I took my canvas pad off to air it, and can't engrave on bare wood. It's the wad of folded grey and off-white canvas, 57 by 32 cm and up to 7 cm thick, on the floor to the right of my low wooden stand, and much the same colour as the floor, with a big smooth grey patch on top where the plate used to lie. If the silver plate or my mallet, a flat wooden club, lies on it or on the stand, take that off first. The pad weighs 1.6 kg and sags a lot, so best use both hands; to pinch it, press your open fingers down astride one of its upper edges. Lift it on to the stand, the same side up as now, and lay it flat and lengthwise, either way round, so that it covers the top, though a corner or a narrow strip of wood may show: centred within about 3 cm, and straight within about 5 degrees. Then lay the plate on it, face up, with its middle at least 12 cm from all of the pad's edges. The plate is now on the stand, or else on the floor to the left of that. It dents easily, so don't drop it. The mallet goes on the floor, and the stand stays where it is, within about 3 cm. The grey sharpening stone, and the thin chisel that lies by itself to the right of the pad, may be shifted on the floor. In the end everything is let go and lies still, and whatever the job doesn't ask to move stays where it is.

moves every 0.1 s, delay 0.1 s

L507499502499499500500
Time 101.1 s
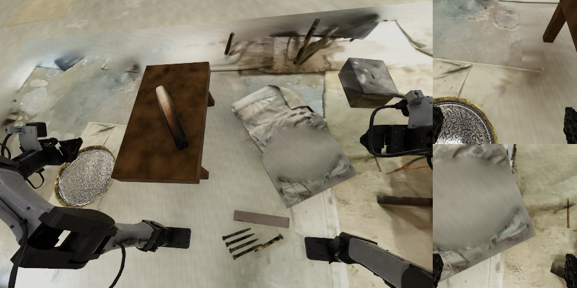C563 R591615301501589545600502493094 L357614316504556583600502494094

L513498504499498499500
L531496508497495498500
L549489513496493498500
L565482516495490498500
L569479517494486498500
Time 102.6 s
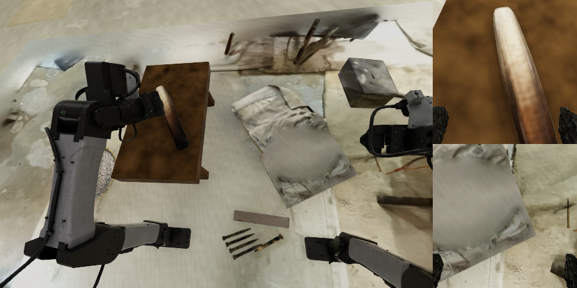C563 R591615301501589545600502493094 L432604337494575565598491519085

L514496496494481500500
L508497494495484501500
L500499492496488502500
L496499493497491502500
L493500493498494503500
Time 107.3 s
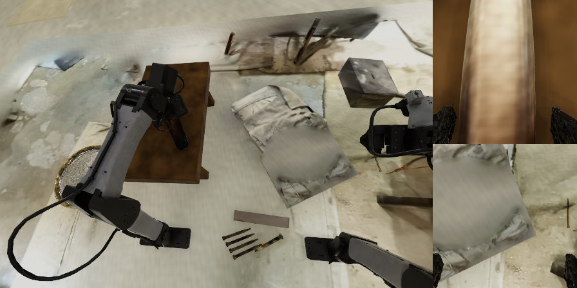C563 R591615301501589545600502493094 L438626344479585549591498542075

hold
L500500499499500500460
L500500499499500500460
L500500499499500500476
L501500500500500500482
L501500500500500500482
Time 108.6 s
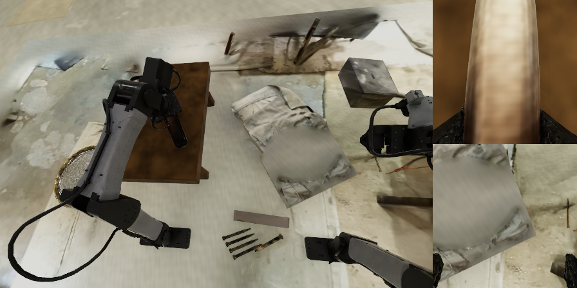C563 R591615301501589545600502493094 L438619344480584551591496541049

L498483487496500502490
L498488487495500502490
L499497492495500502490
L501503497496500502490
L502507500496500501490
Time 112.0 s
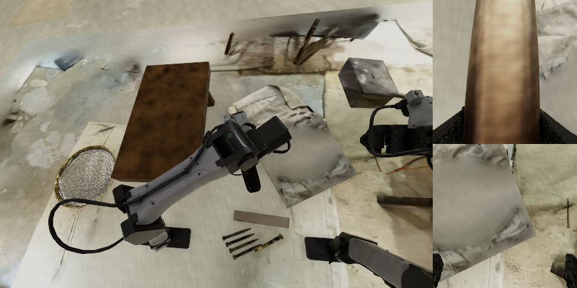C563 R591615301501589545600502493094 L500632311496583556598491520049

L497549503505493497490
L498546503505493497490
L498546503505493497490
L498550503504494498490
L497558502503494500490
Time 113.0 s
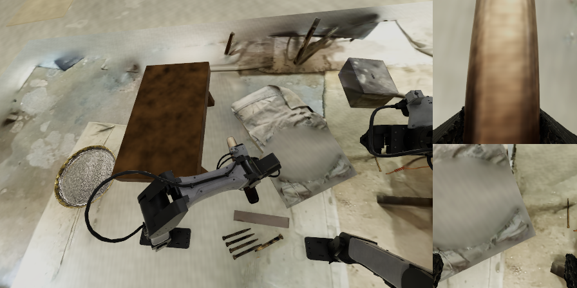C563 R591615301501589545600502493094 L499679308486586550595498530049

L493526501502498502490
L491523500502498503490
L489517499502498503490
L489513499501498504490
L488510498501499504490
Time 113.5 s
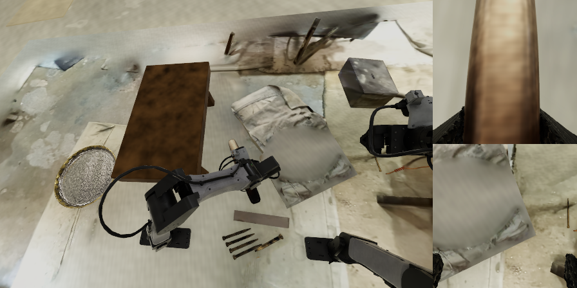C563 R591615301501589545600502493094 L501685309488585550595496531049

L487509498501499505490
L487509498501499505490
L486509498501499505490
L488507498501499505490
L492504500501499503490
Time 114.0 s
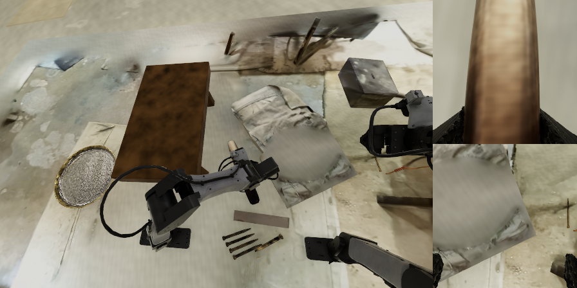C563 R591615301501589545600502493094 L499687308486585550595497531049

L496501501
L497500501
L498500500
hold
hold
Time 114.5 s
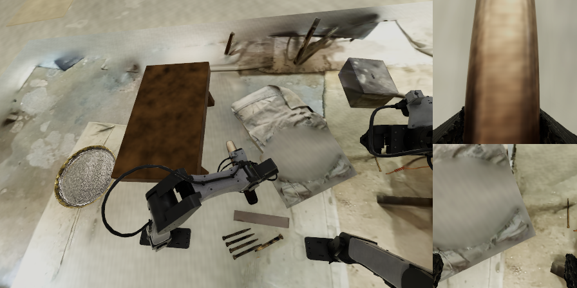C563 R591615301501589545600502493094 L498688309484585551595498532049

L499500500500500501527
L499500500500500501527
L499500500500500500520
hold
L501501498
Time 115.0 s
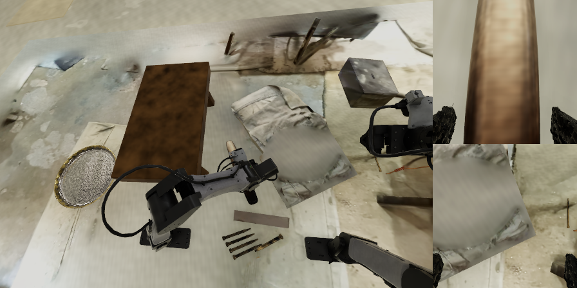C563 R591615301501589545600502493094 L498687309484584552595498532075

L501501498
R501504504501499502500 L501496498
R501507508502498503500 L501490497
R503518519505495508492 L502474495
R503525529509493513492 L502459493
R503532541513490518488 L506444497502499497500
R501533550516487520492 L510435503505498494500
R501533557519484522488 L512441516510495491494
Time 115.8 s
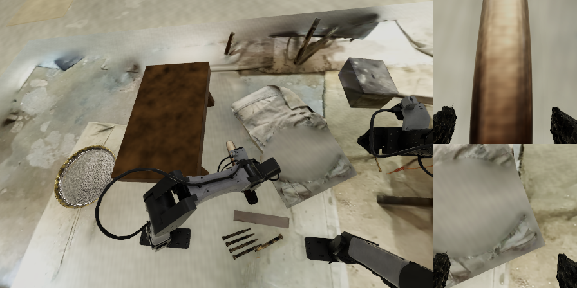C563 R594627306489588547599515496081 L499680308484584553595498532075

R500532559521484523492 L511452527514493490494
R500530559522484523489 L511462536517490488490
R499528557523484523492 L513464544520489486494
R500527556524484523488 L519463552524488482491
R500527553523484523492 L521464556525487481494
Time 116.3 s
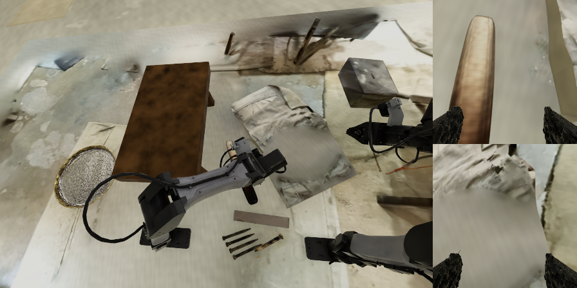C563 R597646325460572556590541513063 L504668316489576564591482538062

R500522546522486521491 L522469554524488482492
R499516540520487519495 L522472552523489483495
R499504532519490515494 L518475544520490485495
R500497528517491512500 L515475539518492486500
R501489520514494509500 L511478529513494489500
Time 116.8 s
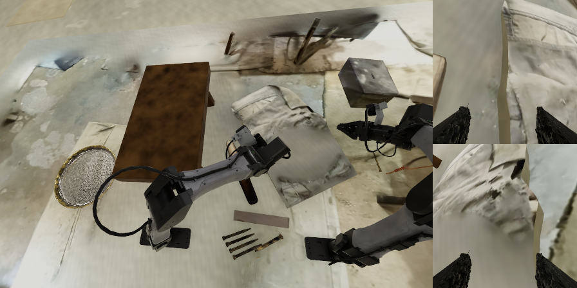C563 R599661339439552560577557530051 L510661331492561579581457541052

R501486513511495506500 L508482521509496492500
R500487507508497505500 L506485516506497494500
R500489505506497504500 L504488513505498496500
R500491504505498504500 L504489512504498496500
R500492503504498504500 L502492510503498497500
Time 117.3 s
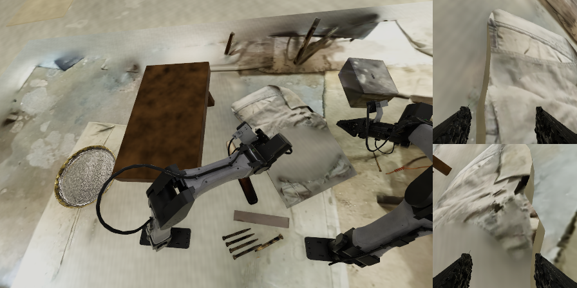C563 R599660342435545562574557536050 L513658336494555583577449540051

R500494502503498503500 L502495506
R500497502502499502500 L501498502
hold
hold
hold
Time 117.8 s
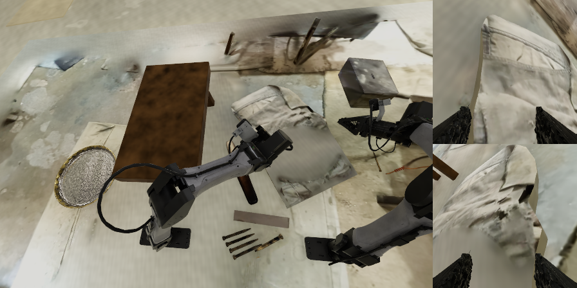C563 R599658343433541562572557540050 L513656338493553584575447540051

hold
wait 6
R498507500 L499507501
R496513502 L499512502
R492526504 L500525506
R488537506 L500536509
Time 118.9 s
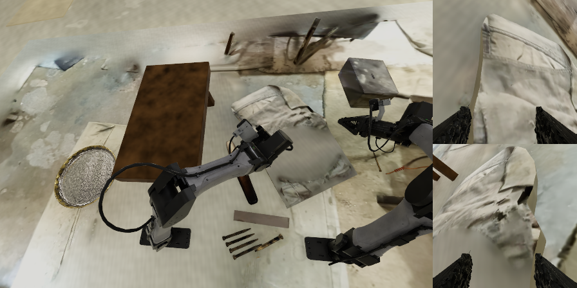C563 R599659344434540563572556540050 L514657338493553584575446540051

R488541507 L498543509
R488538508 L496545507
R493529508 L497537505
R497523507 L499528504
R498518506 L499521503
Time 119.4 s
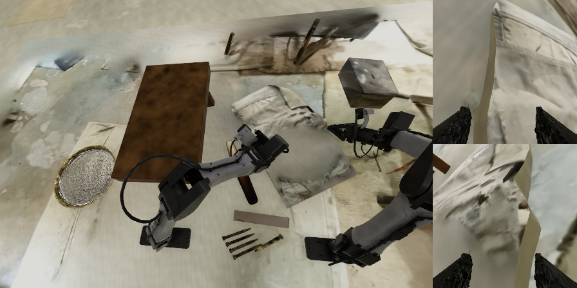C563 R596673345432540562571559539050 L514671341492553584574446541051

R497516504 L498519502
R496514502499500498490 L497519500499503502489
R496514501499500498490 L496520499498503502489
R496514500498500499482 L495521498498502502482
R496515500498500499487 L496520498498502502488
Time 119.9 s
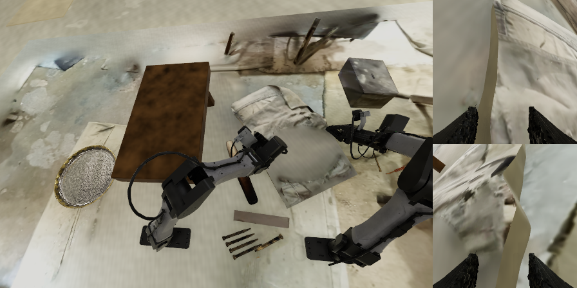C563 R596677346433539563571558540038 L514674342493552585573444540038

R498516500498501497484 L495520497498502503485
R500519502498502495490 L493523496497502504490
R501519502498502495486 L493523496496502505484
R503521503497503493490 L493523496496503505484
R504522504497503492494 L493523496495503505485
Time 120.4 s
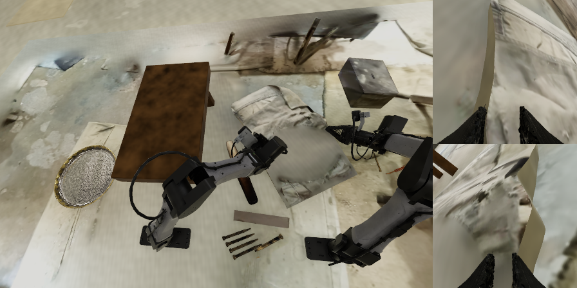C563 R594675345429534562566562543016 L515674343494550586572442539028

R505522504497503492495 L493523496495503505490
R505522504497503492495 L493523496495503505490
R505520504497503492484 L493521496495503505490
R505518504497503492490 L493519496495503505490
R505514504497503492490 L493515496495503505490
R505510504497503492490 L493511496495503505490
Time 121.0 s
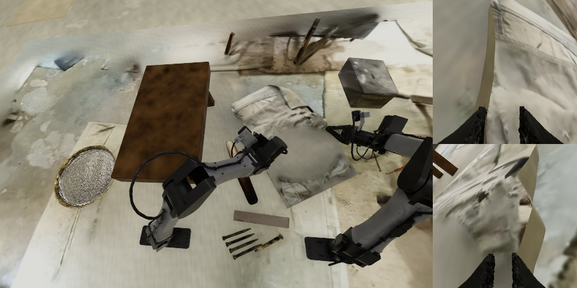C563 R594675345429534562566562543016 L515674343494550586571442539027

R505503504498505492490 L493502496497501506490
R505495504499506493490 L493492496499500507490
R505484504499505493490 L493481496499500507490
R505472504500505493490 L493468497499500506490
R505458504500504492490 L493454498499500506490
R504444504501503493490 L493441498500500504476
R502432504503502494490 L494430498501500503478
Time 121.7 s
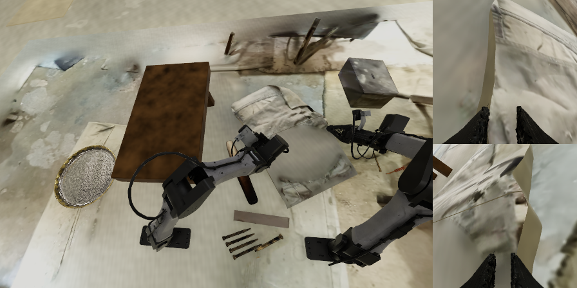C563 R594674346432538563569562538014 L514672343491553585574447541022

R500422504505500496490 L493421498503500501480
R499418504508499497490 L494417499505500499482
R498417504509499498490 L495415500507500497486
R498428503509499499490 L495425500507500497487
R497438502509499499490 L495434500507500497487
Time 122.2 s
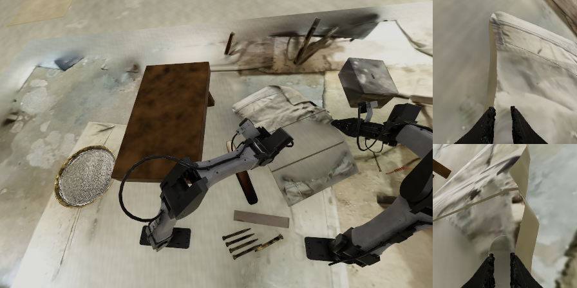C563 R595664346434544561572561534014 L514663342488556582576452544014

R497444503509499500490 L495440499508500496490
R497446503510499500490 L495442500509500496490
R498445504511500500490 L495442501509500496490
R498444504511500500490 L495441501510500495490
R498446504511500500490 L496443501509500496490
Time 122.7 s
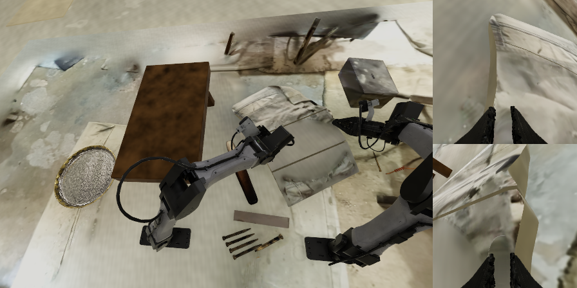C563 R595662346434545560572561533013 L514661342488557581577454544014

R499453505510500500490 L497449501509499496490
R500465505508500501490 L498459502508499496490
R501480504505500501490 L499470502507499498490
R501493502 L499480501505499499490
R502500502 L500488501504499499490
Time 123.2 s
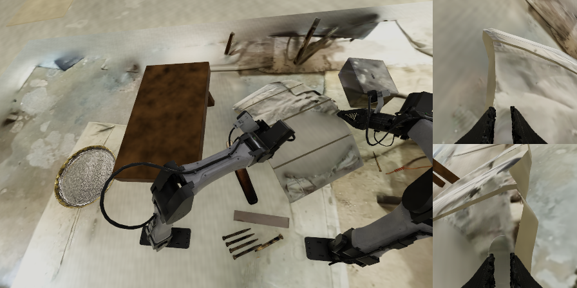C563 R594649347434540563572557539013 L513650342490554584576450541014

R503503501 L501492501503499498490
R503503501 L502493501503499498490
R503503501 L502494501503499497490
R503503501 L502495501502499497490
R504504501 L502496501502499497490
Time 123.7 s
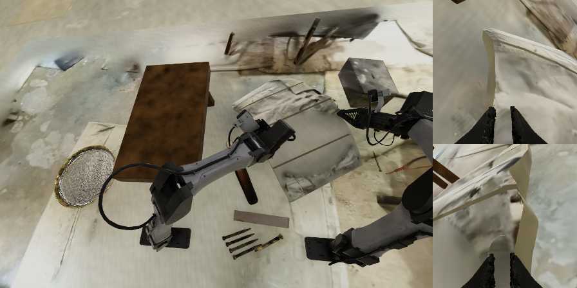C563 R594649347433539563571558540013 L512649342489552585576450541014

R504505500 L502496501502500497490
R503505500 L502497501
R503505500 L502497501
R503506500 L502498500
R503506499 L502499500
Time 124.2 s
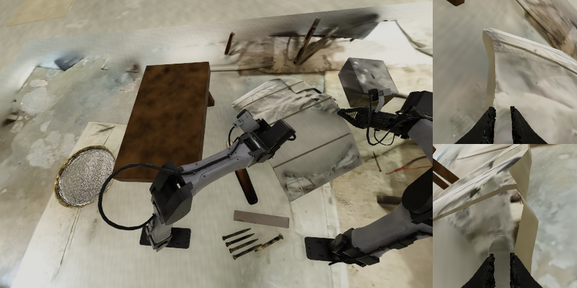C563 R594648347433538564571557541013 L512648342489551585576449540014

R503506499
R503506499
R503506499
R503506499
R503506499
R502502497 L500496500
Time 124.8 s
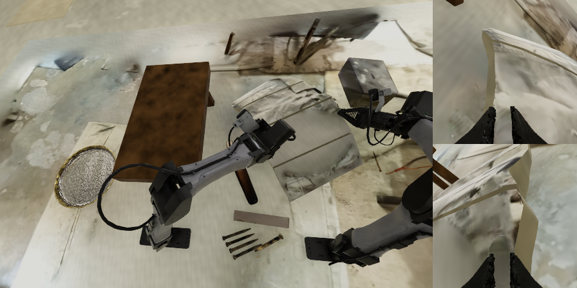C563 R594648347433538564571557541013 L512648342490551585576448540014

R501498494498503499490 L499492500499502499490
R499486488498505499490 L497480501499504499490
R497475481498508499490 L495469501499507499490
R494458474499511499490 L493455503499510498490
R491447471500513498490 L490445505499512498490
